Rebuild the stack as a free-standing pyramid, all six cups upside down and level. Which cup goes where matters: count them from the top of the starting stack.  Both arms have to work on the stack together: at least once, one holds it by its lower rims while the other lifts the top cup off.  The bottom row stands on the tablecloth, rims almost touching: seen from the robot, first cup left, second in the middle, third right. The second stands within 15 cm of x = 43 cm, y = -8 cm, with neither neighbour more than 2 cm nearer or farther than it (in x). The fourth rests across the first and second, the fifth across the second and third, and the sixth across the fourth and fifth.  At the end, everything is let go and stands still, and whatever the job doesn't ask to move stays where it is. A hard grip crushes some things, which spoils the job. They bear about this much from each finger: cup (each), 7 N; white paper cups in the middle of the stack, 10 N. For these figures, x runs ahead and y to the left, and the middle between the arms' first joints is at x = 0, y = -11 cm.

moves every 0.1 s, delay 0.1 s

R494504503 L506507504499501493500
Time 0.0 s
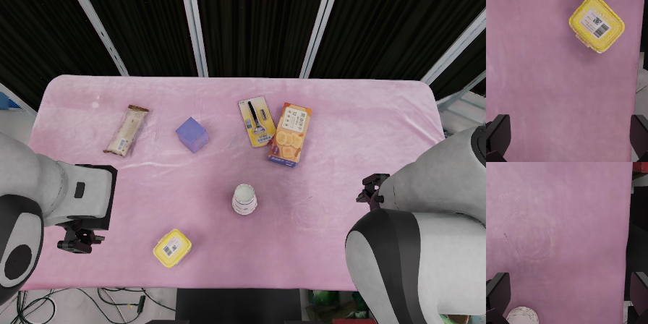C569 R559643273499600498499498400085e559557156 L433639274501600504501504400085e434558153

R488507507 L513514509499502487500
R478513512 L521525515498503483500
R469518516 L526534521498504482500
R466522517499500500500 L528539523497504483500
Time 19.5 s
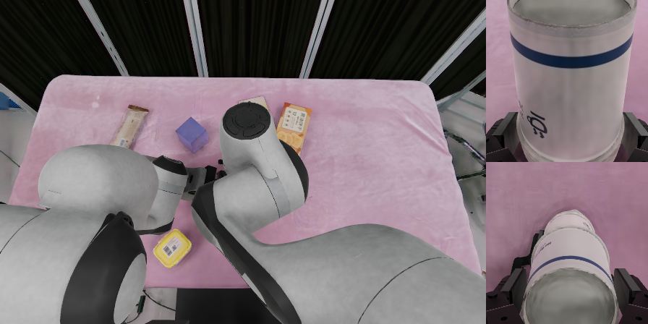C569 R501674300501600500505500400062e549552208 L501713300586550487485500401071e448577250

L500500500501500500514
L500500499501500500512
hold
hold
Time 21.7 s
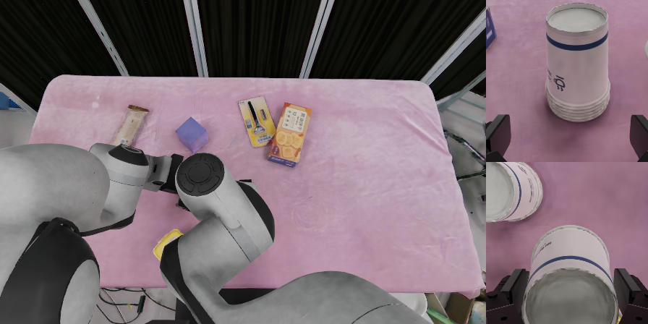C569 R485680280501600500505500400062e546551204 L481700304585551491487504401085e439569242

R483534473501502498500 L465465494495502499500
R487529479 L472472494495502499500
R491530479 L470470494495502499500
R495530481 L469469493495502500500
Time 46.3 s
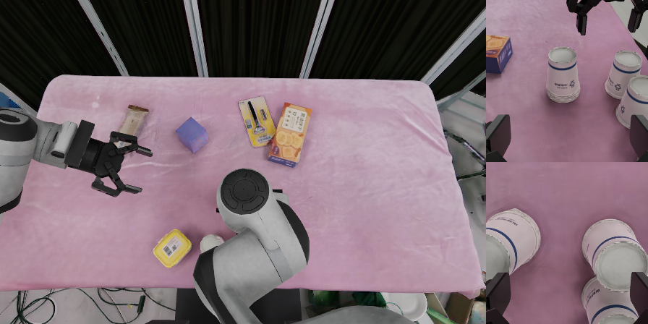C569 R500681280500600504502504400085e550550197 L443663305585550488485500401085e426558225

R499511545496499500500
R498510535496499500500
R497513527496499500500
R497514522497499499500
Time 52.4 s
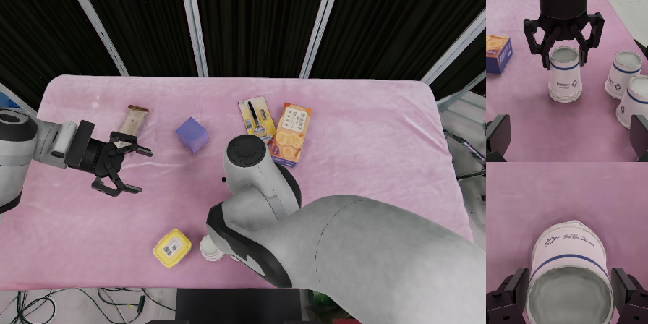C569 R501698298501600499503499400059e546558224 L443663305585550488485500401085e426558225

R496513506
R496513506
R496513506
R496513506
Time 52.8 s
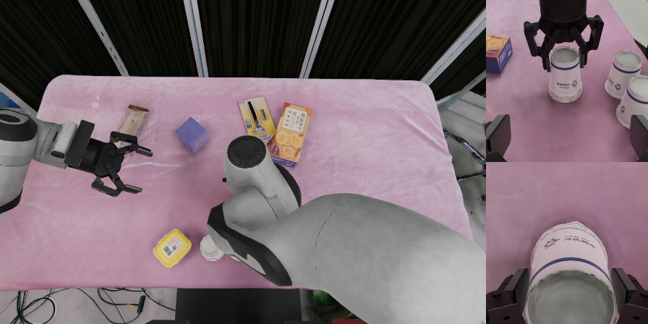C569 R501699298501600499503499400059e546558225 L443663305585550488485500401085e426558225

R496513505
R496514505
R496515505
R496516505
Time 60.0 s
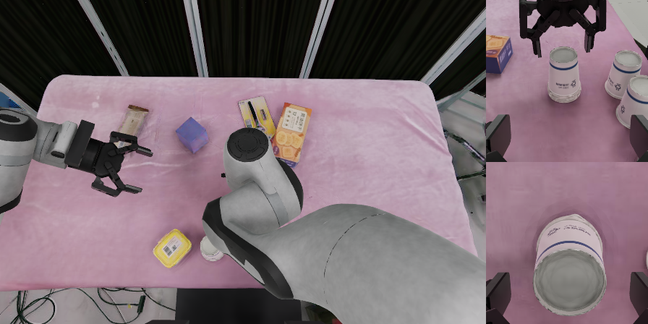C569 R501691299500600501503501400085e547555219 L443663305585550488485500401085e426558225

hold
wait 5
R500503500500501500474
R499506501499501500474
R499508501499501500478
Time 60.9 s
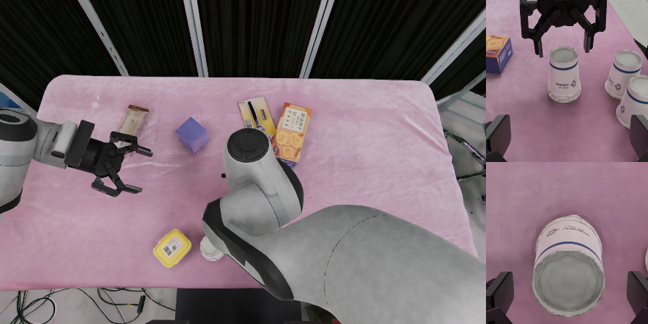C569 R501691298500600500503500400076e547555219 L443663305585550488485500401085e426558225

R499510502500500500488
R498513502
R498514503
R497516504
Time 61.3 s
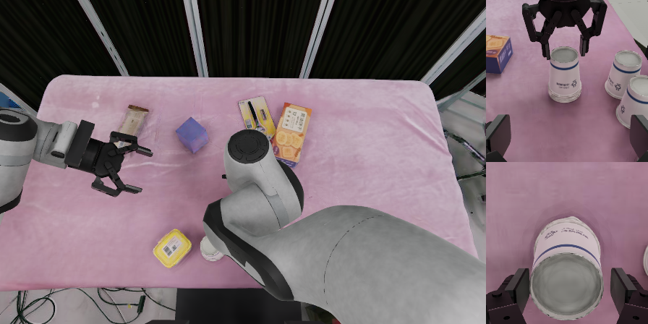C569 R501692298500600500502500400058e547555219 L443663305585550488485500401085e426558225

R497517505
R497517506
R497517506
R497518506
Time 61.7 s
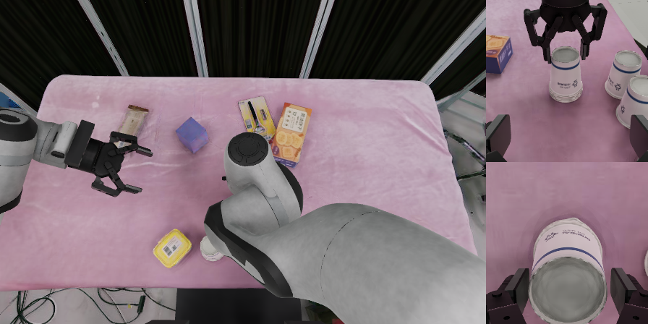C569 R501694297500600500502500400058e547556221 L443663305585550488485500401085e426558225

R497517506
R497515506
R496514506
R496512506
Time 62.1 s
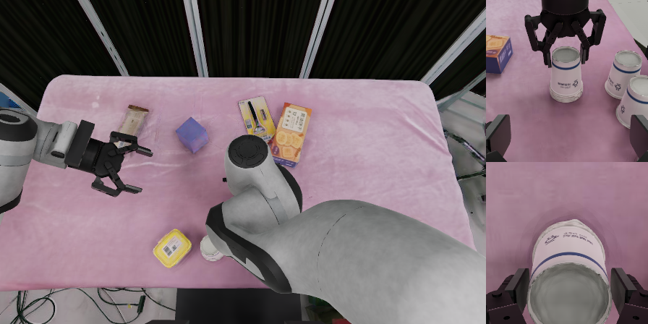C569 R501697297500600500502500400058e546557223 L443663305585550488485500401085e426558225

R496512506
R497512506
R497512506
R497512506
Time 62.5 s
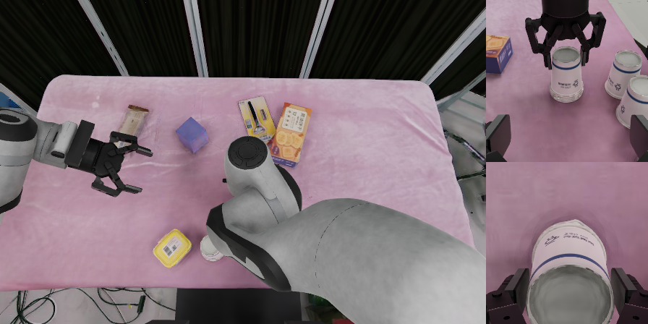C569 R501698297500600500502500400058e546557224 L443663305585550488485500401085e426558225

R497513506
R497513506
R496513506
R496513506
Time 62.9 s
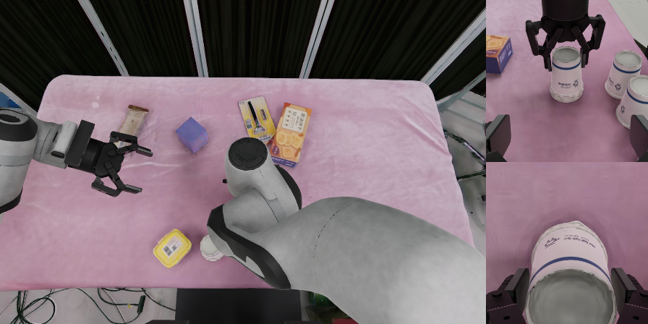C569 R501699297500600500502500400058e546558224 L443663305585550488485500401085e426558225

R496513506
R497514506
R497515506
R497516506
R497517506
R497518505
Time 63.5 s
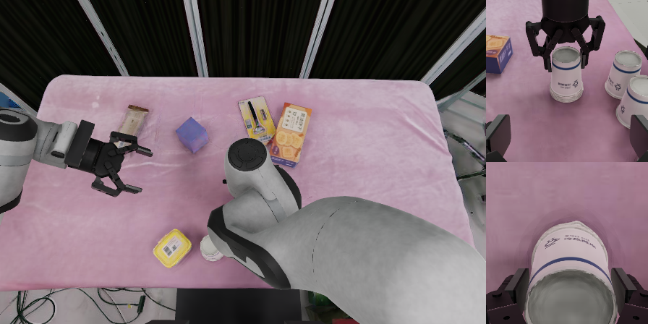C569 R501699297501600500502500400058e546558225 L443663305585550488485500401085e426558225

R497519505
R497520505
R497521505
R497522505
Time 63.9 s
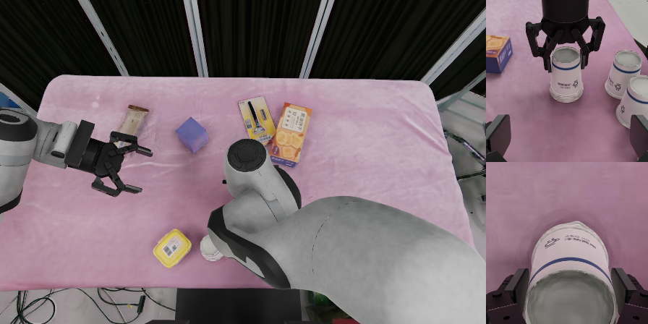C569 R501700298501600501502501400058e546558225 L443663305585550488485500401085e426558225

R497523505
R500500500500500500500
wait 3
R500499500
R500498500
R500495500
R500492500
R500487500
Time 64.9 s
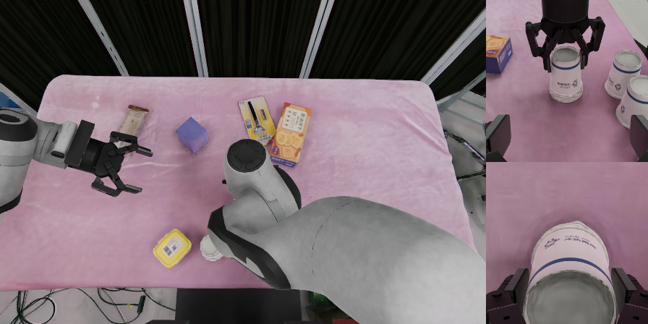C569 R501699298501600501502501400058e546558224 L443663305585550488485500401085e426558225

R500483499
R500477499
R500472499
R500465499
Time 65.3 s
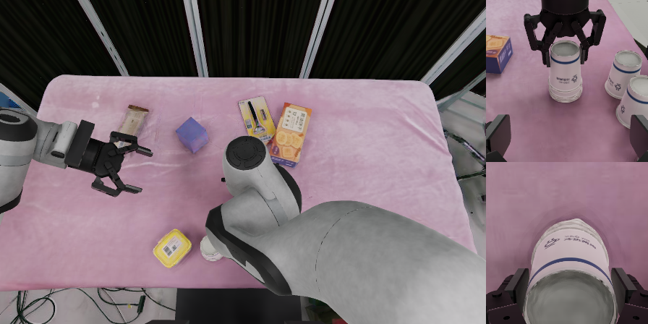C569 R501695298501600502501502400058e546556221 L443663305585550488485500401085e426558225

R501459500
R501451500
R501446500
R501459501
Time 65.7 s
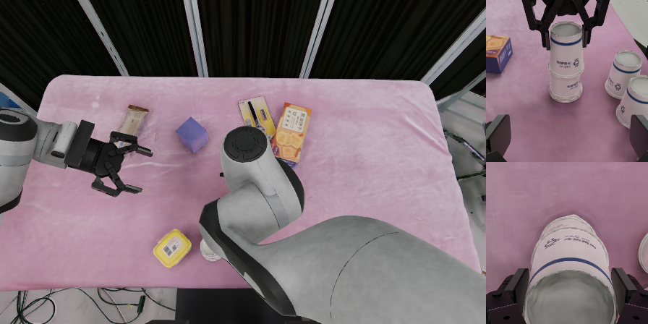C569 R501684297501600501500501400058e548553213 L443663305585550488485500401085e426558225

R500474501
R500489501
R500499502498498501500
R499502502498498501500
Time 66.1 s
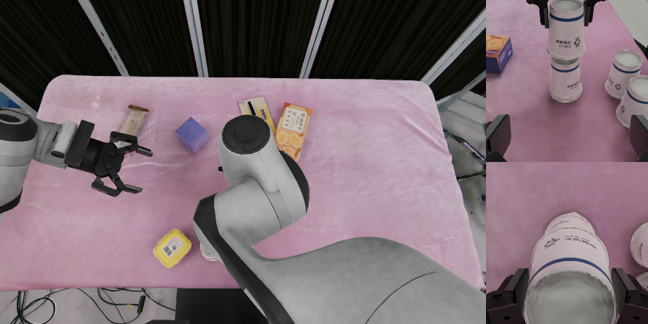C569 R501675297501600503500503400058e549551206 L443663305585550488485500401085e426558225

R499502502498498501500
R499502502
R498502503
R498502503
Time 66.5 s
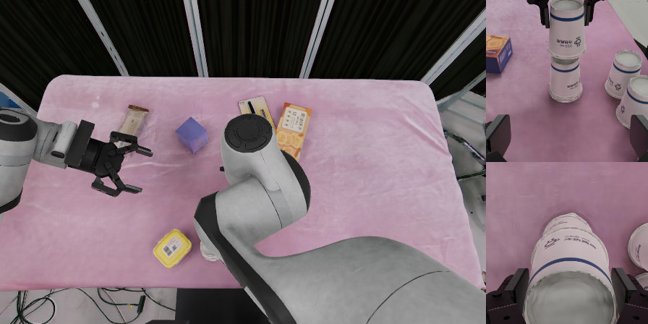C569 R502675297501600502501502400058e549551207 L443663305585550488485500401085e426558225

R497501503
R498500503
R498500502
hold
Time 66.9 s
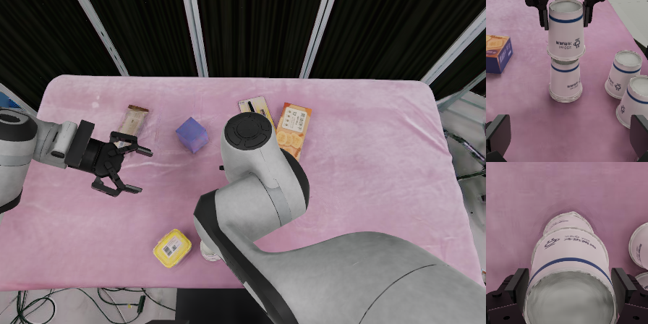C569 R501676297501600501502501400058e549552208 L443663305585550488485500401085e426558225

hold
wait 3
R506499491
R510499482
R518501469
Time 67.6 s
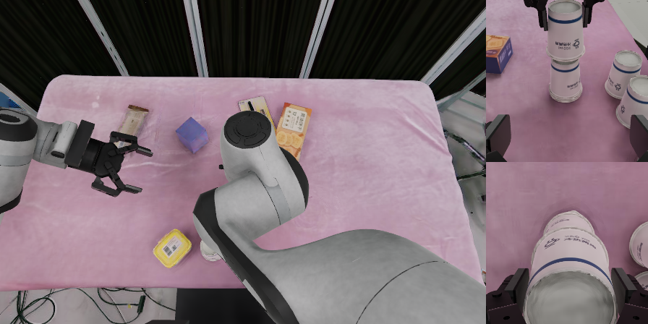C569 R501676297500600500502500400058e549552207 L443663305585550488485500401085e426558225

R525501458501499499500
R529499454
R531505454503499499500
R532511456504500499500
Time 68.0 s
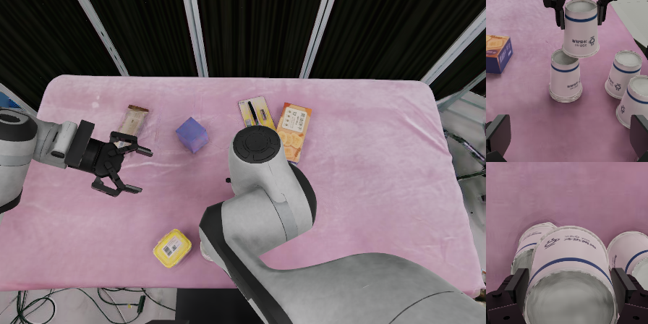C569 R506678289501600497502497400058e550551202 L443663305585550488485500401085e426558225

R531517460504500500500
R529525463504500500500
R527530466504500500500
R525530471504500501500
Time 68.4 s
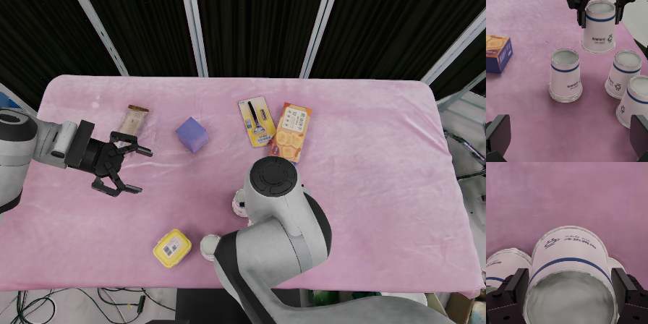C569 R513684278503600497502497400058e551550195 L443663305585550488485500401085e426558225

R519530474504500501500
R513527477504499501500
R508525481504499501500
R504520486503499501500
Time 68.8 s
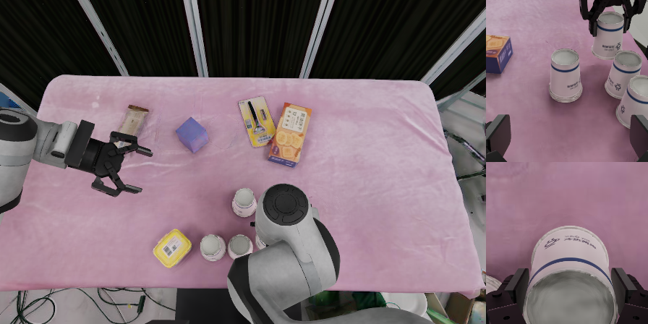C569 R518692271503600498502498400058e551550195 L443663305585550488485500401085e426558225

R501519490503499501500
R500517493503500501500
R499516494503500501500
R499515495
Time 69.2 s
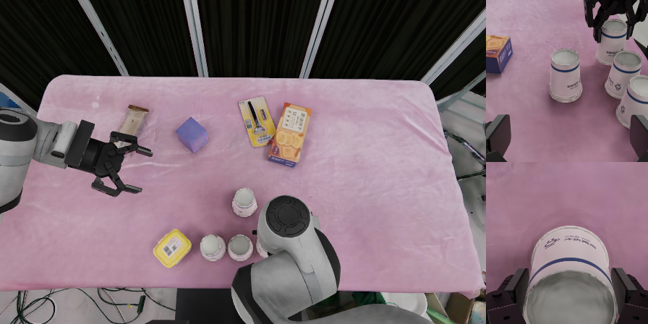C569 R519697268502600498503498400058e551550197 L443663305585550488485500401085e426558225

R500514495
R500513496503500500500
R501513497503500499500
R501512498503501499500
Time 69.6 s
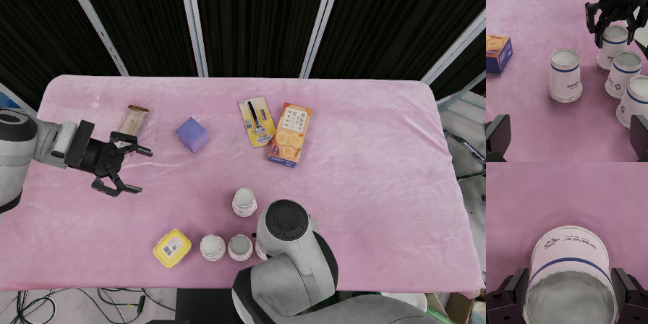C569 R518700267502600498503498400058e550550201 L443663305585550488485500401085e426558225

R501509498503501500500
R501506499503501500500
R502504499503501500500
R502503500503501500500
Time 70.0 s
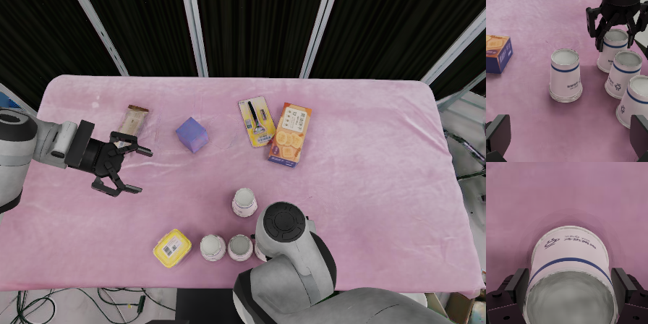C569 R518702267502600498504498400058e549551204 L443663305585550488485500401085e426558225

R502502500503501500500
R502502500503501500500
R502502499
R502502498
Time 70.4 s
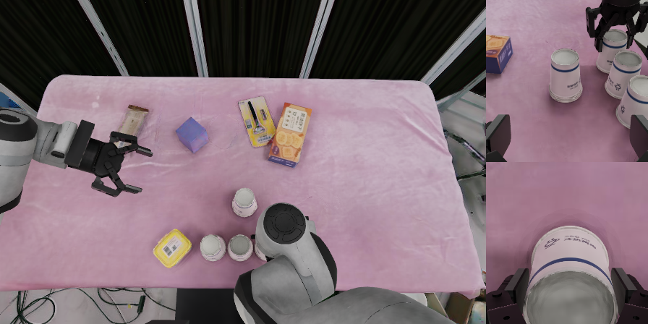C569 R518702267502600499503499400058e549551204 L443663305585550488485500401085e426558225

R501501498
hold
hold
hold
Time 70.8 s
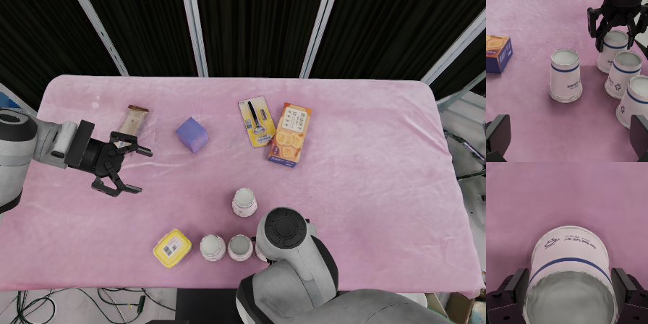C569 R519703266502600500503500400058e549551204 L443663305585550488485500401085e426558225

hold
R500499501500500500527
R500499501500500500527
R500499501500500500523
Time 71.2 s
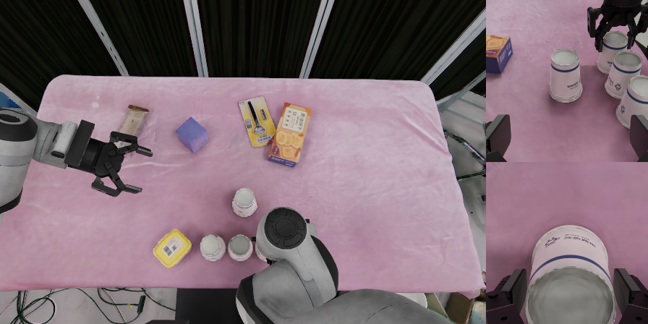C569 R519703266502600500502500400067e549551204 L443663305585550488485500401085e426558225

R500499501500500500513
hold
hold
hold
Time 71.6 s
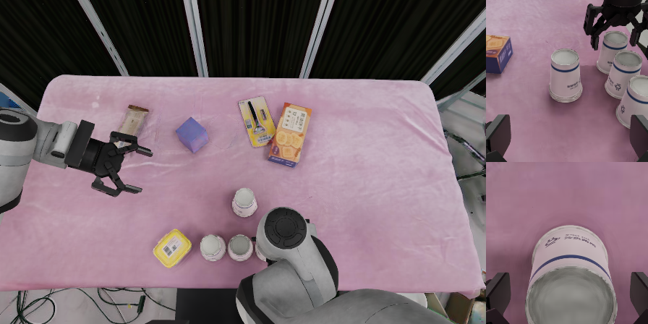C569 R519703267502600500502500400085e550551204 L443663305585550488485500401085e426558225

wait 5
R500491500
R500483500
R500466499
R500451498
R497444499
